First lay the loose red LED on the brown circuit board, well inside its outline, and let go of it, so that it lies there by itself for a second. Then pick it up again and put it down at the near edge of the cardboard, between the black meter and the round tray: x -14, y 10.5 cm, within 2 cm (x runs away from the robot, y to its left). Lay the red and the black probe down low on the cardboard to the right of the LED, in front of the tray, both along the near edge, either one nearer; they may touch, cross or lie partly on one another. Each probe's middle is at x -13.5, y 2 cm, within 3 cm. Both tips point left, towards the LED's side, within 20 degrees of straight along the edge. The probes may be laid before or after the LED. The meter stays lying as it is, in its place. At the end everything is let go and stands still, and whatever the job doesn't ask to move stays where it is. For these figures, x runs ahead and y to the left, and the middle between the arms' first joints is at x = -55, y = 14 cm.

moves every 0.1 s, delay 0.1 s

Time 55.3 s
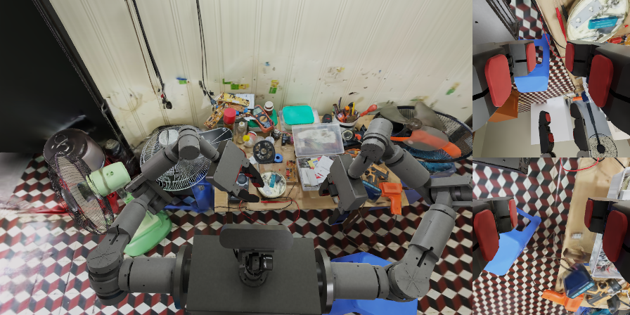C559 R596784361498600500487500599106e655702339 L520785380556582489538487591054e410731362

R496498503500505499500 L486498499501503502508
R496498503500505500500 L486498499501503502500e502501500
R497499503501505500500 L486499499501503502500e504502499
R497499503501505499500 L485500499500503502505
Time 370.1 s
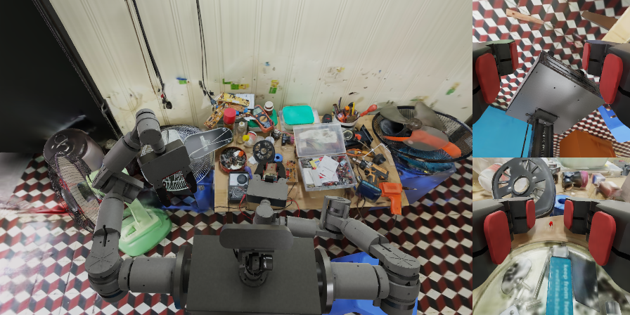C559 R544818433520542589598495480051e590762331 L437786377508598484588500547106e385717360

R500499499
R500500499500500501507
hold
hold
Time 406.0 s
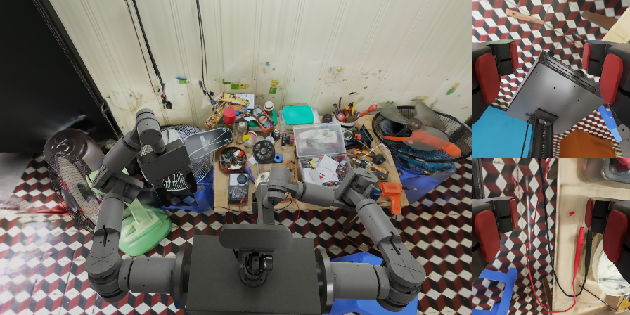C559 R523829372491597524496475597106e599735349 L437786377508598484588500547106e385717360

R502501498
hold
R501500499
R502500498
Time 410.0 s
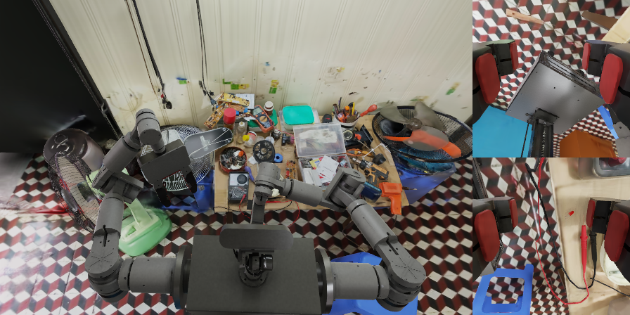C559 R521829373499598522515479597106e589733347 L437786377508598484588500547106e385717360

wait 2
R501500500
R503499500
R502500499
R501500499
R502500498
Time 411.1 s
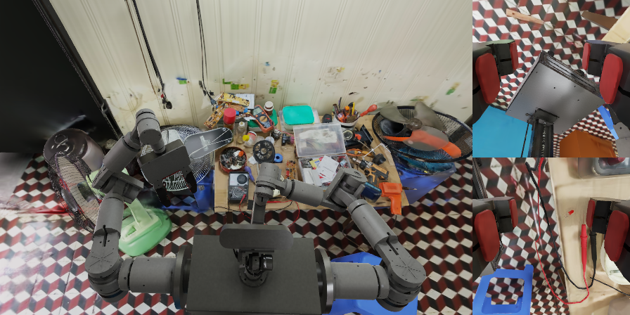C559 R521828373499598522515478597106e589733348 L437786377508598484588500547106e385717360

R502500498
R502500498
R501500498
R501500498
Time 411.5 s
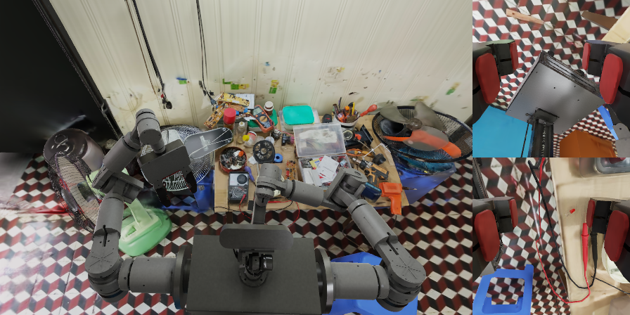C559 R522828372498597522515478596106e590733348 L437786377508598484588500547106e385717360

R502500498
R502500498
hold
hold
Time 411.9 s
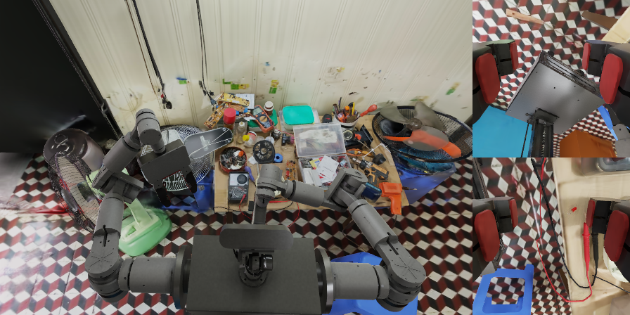C559 R522828371498597522515478596106e590733348 L437786377508598484588500547106e385717360

hold
hold
R500500498499500500500
R500500498
R501500498
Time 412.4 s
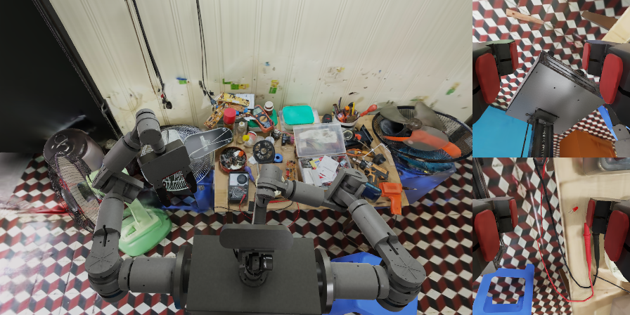C559 R522828371499598522515479597106e590733348 L437786377508598484588500547106e385717360

R501500498
R501500498
hold
R501500498
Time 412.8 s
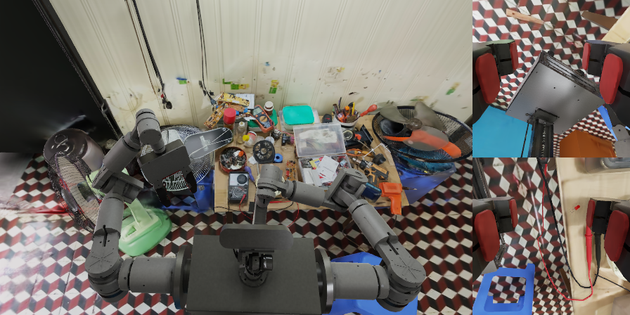C559 R523828370499598521515479597106e590734348 L437786377508598484588500547106e385717360

R501500498
hold
R500500498
R501500498
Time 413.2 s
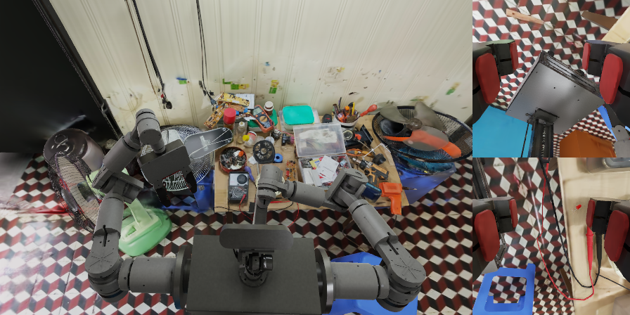C559 R523828369498598521515479597106e591734348 L437786377508598484588500547106e385717360

R501501498
hold
hold
hold
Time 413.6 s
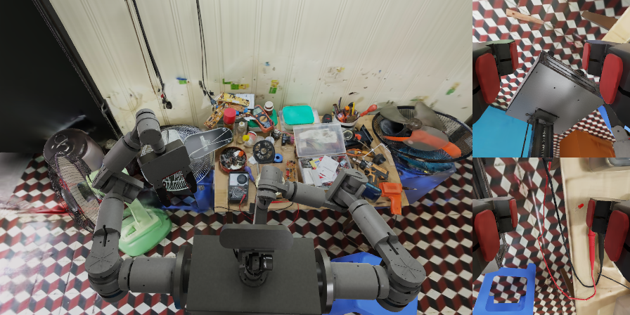C559 R523828369498598521515479597106e591734348 L437786377508598484588500547106e385717360

hold
R498495500
R495491500501500499500
R504488497503500498500
R514486495504500497500
R517493497503500498500
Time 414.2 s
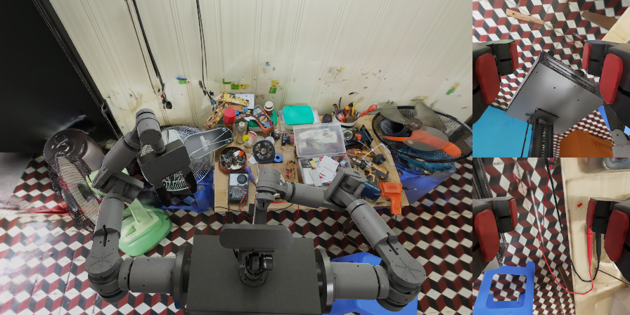C559 R524825367500597524514477596106e589732348 L437786377508598484588500547106e385717360

R515499499
R514501501501500499500
R514501501
R514500500501500500500
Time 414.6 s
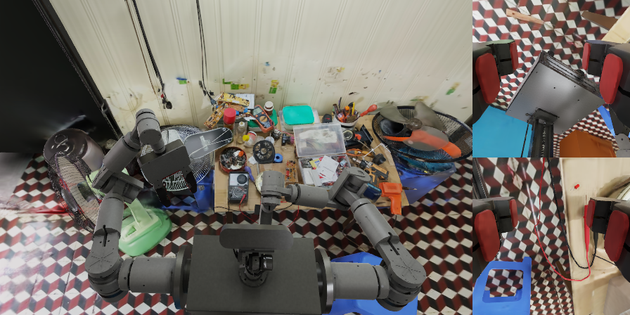C559 R530823367502597526514474595106e592732349 L437786377508598484588500547106e385717360

R510500500
R511501500501500499500
R513501500
R514501500501500499500
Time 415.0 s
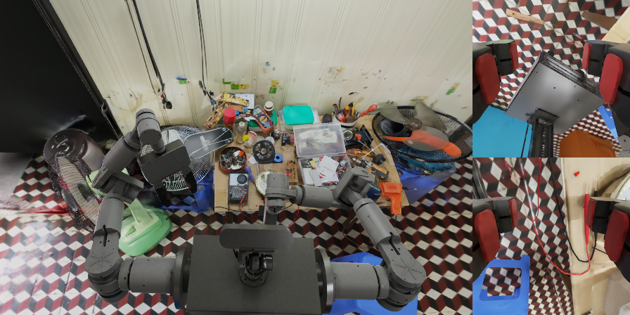C559 R535823367503596528514472595106e596733349 L437786377508598484588500547106e385717360

R515501500
R515501500502500500500
R509500500
R510501500
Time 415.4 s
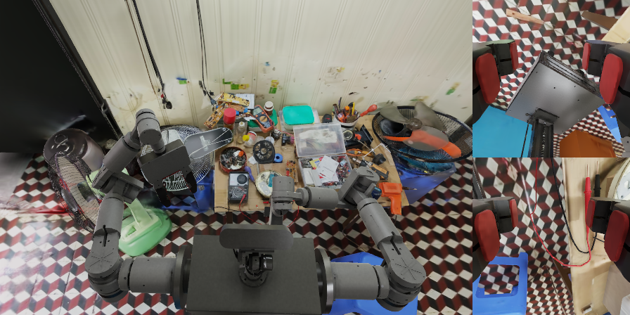C559 R541824367503595529513470595106e601733350 L437786377508598484588500547106e385717360

R513501500501500499500
R514501500
R514501500
R515501501501500499500
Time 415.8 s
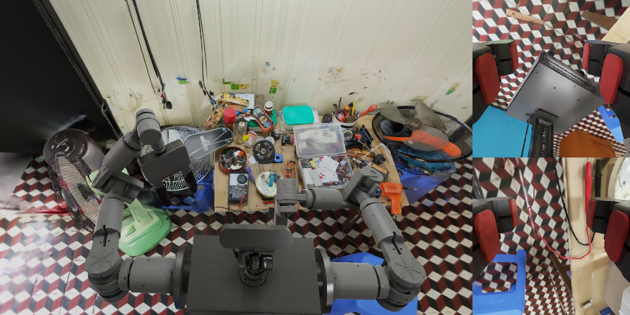C559 R546824367504595531513469594106e605734350 L437786377508598484588500547106e385717360

R510500500
R510501501501500500500
R511501503
R512501504501500499500
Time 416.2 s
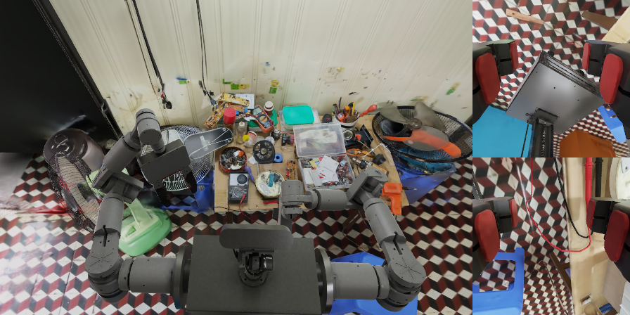C559 R551824367505595532513468594106e609734350 L437786377508598484588500547106e385717360

R511501503
R510501503501500500500
R508501502
R505501504
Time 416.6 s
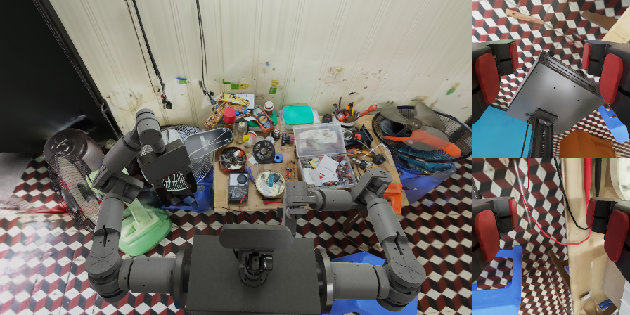C559 R555825368505594533513467593106e612734350 L437786377508598484588500547106e385717360

R503501506e504492502
R502502507e503492502
R502501506
R502501505
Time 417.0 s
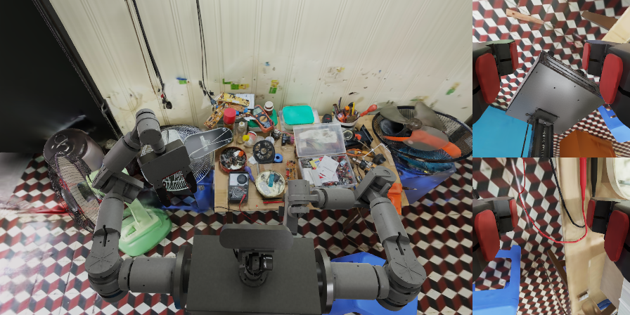C559 R557825370505594533513466593106e615732350 L437786377508598484588500547106e385717360

R501501505
R501501504
R501501503
R501500503
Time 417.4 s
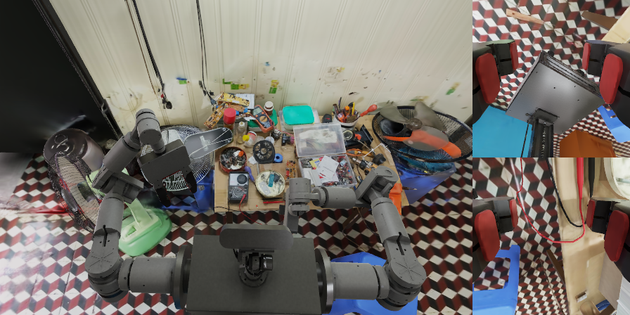C559 R557826371506594533513467593106e616732350 L437786377508598484588500547106e385717360

R500500504
R500501503e499494502
R500501503e499494502
R500500503
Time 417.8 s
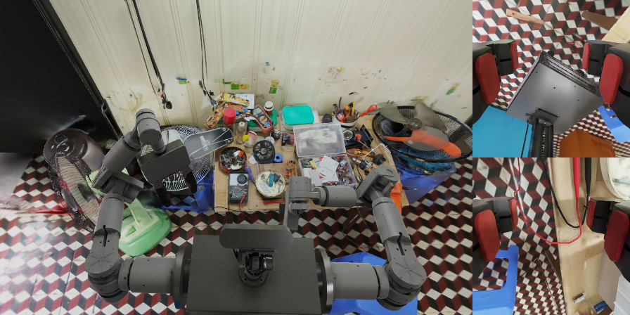C559 R557826373505594533513466593106e617731351 L437786377508598484588500547106e385717360

R500500502
R500500502
R500500502
R500501502
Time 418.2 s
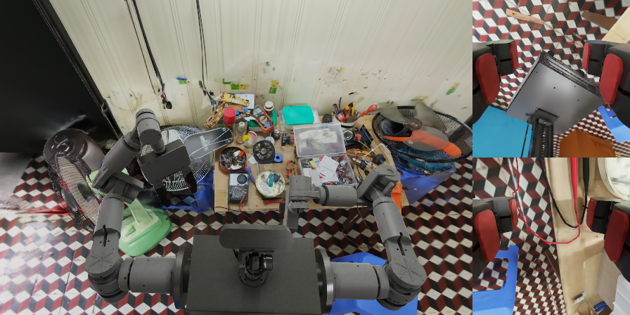C559 R558826374506594533513466593106e617730351 L437786377508598484588500547106e385717360

R500501502
R500500503
R500500503
R501501502
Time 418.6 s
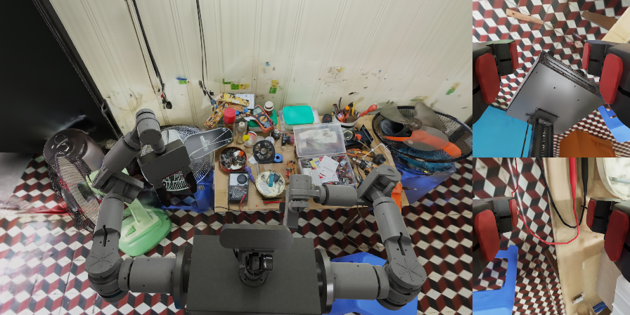C559 R558826375506594533513467593106e618730351 L437786377508598484588500547106e385717360

R500501502
hold
Re498495501
Re498495501
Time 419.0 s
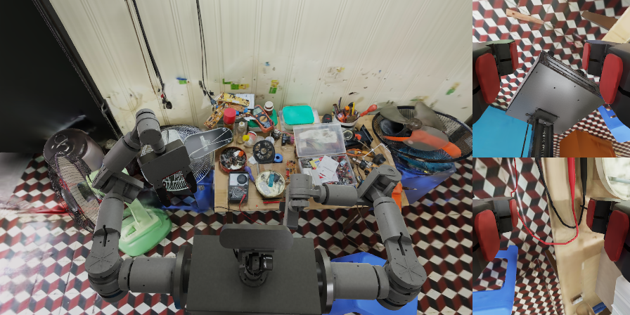C559 R558826376506594533513466593106e618730351 L437786377508598484588500547106e385717360

hold
hold
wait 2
R499501500501500500500
R498501501
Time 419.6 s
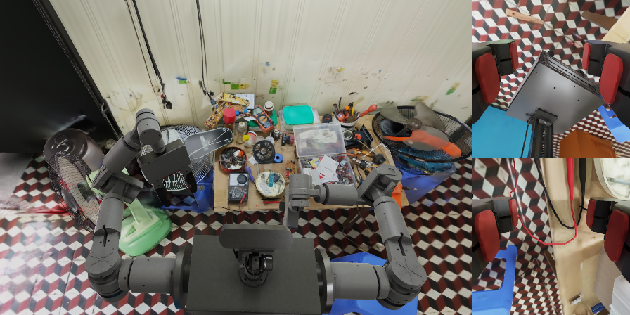C559 R558827376506594533513466593106e618729351 L437786377508598484588500547106e385717360

R497501501
R498501500
R498501500
R498501501
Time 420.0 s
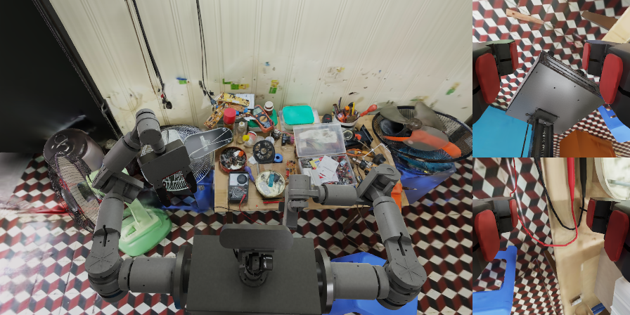C559 R557827376506594534513466593106e617729351 L437786377508598484588500547106e385717360

R498501501
R498502500
R498502500501501500500
R498502500
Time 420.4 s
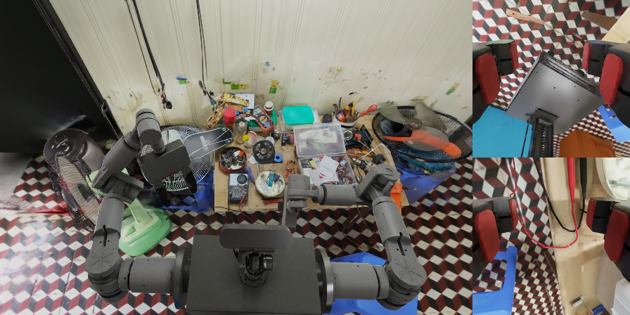C559 R557827376506594534513466593106e617730351 L437786377508598484588500547106e385717360

R498501500
R499501500
R500502501
R500502501
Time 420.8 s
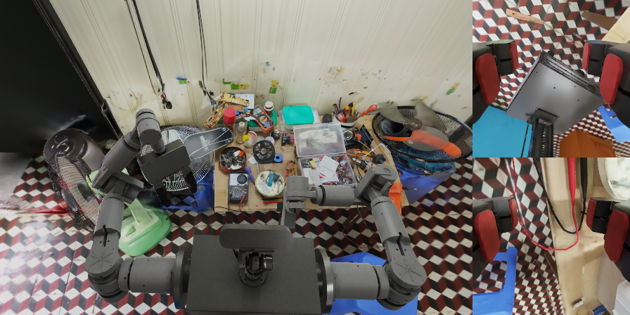C559 R556828376506594534513465593106e616730351 L437786377508598484588500547106e385717360

R500502500
R500502500
R500502500
R500502500
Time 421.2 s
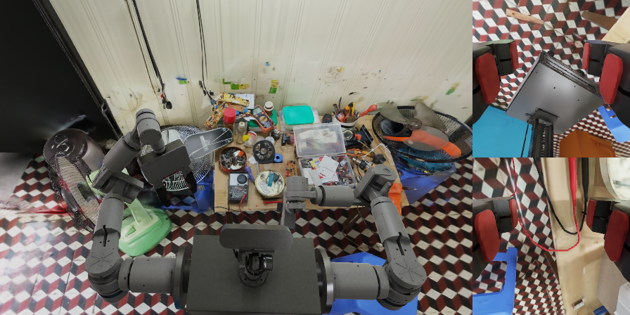C559 R556829376506594534514465593106e616731351 L437786377508598484588500547106e385717360

R500502500
R500502500
R500502501
R500502500
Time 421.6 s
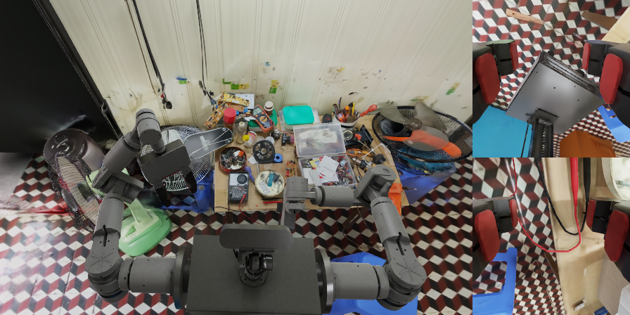C559 R556830376506594534513465593106e616731351 L437786377508598484588500547106e385717360

R500502500
R500502500
R500502500
R500502500
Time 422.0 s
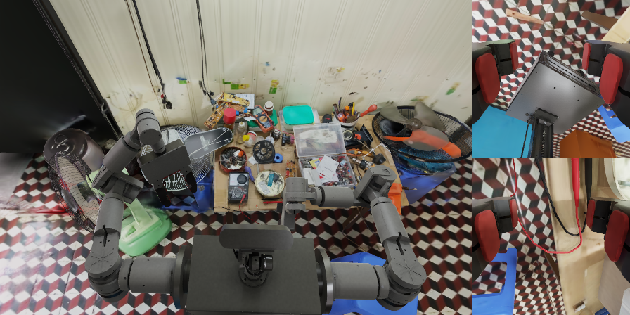C559 R556830376506594534513465593106e616731351 L437786377508598484588500547106e385717360

hold
hold
hold
hold
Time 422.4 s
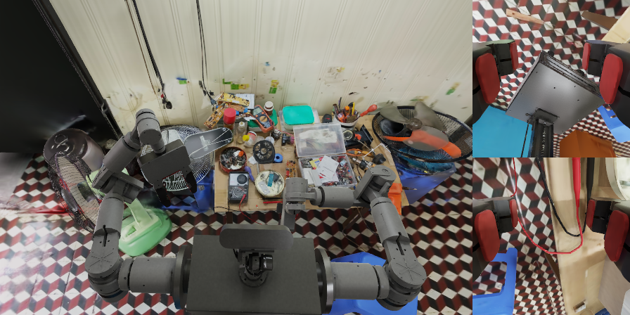C559 R556831376506594534513465593106e616732351 L437786377508598484588500547106e385717360

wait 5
R500501499
R500502498
R500501498499499500500
R500500498
R499500498
R499501497
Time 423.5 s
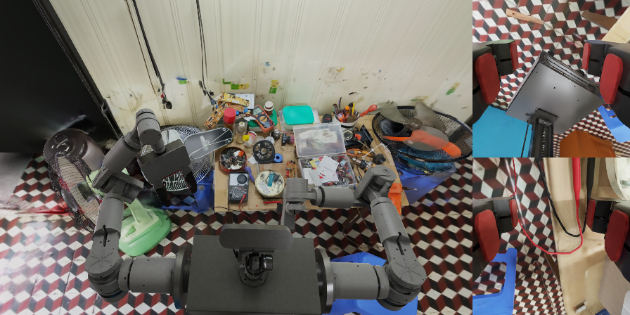C559 R556831376506594534513465593106e616732351 L437786377508598484588500547106e385717360

R500501497
hold
R500500498
R500500497
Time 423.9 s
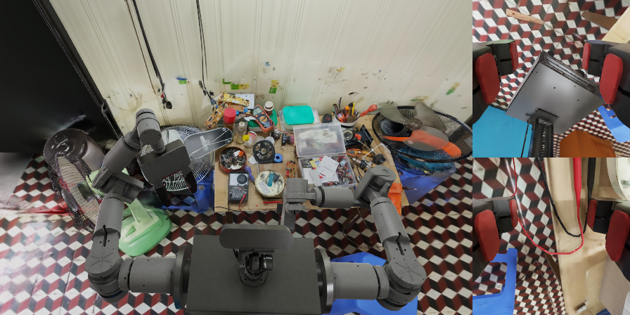C559 R556831376506594534514465593106e616732350 L437786377508598484588500547106e385717360

R500500497
R500501498
R499501498
R499501497
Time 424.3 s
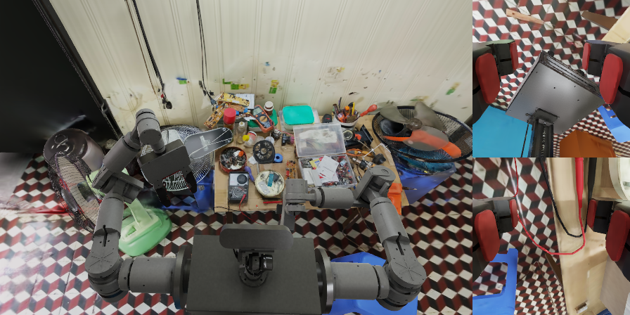C559 R555831375506594534514465593106e615732350 L437786377508598484588500547106e385717360

R500501497
R500500497
hold
hold
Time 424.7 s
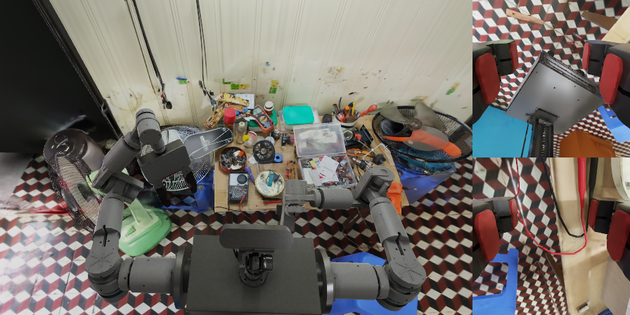C559 R555831374505594534514465593106e615732350 L437786377508598484588500547106e385717360

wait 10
R501500500500498500500
R501500499500497500500
R502500499500496500500
hold
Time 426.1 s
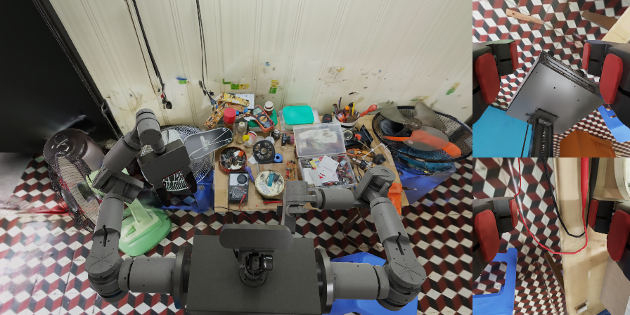C559 R555831373505594534511465593106e616732350 L437786377508598484588500547106e385717360

R502500499500497500500
R502500499500497500500
R502500499500496500500
hold
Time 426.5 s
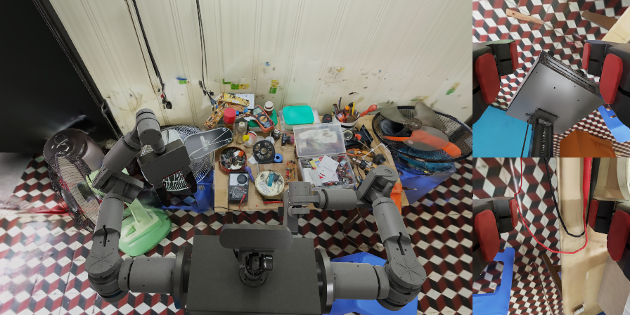C559 R556831373503594535506465594106e618732350 L437786377508598484588500547106e385717360

R501500500500498500500
R501500499500497500500
R502500499500496500500e506492502
Re504491502
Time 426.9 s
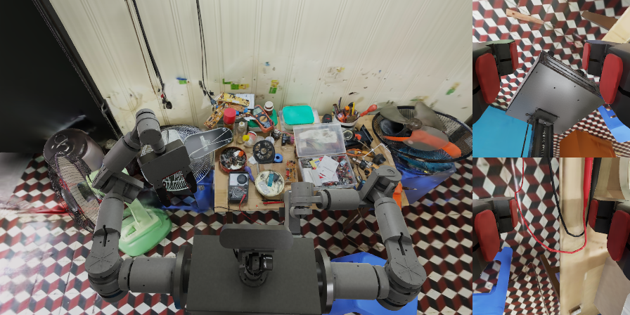C559 R557831372502594535503465594106e620731350 L437786377508598484588500547106e385717360

hold
hold
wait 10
R500496500
R500493500
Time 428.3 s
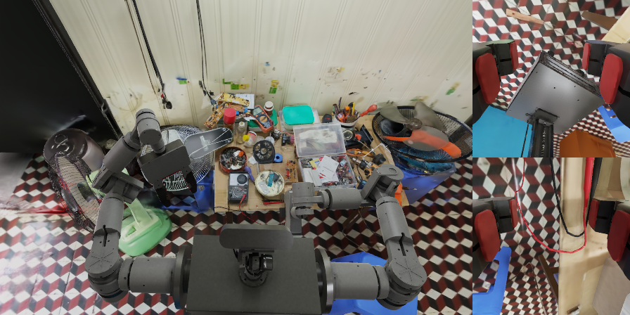C559 R557831372501594535501465594106e621728351 L437786377508598484588500547106e385717360

R501481500
R501469500
R504463501
R508464501
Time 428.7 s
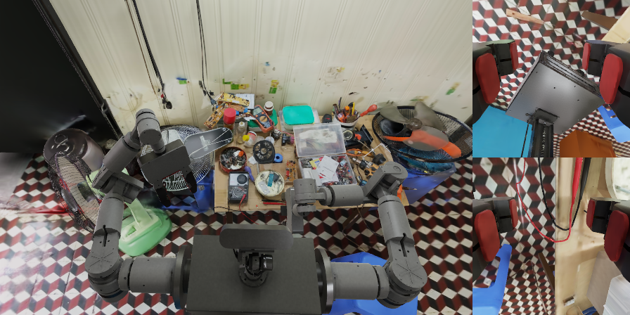C559 R557824371501594534500466594106e621725352 L437786377508598484588500547106e385717360

R518465501497501500500
R528466501494503501500
R535471499492503501500e539475493
R539473500492503501500e541476489
